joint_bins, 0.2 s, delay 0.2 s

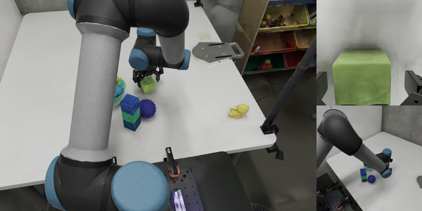R joints -202 -43 99 -146 -90 -37, 635 -110 38, 0 0 -100, 26 -97 0, 85. Camera -199 4 864, 63 -12 -76, -19 -98 0

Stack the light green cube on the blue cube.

128 127 129 126 129 128 86
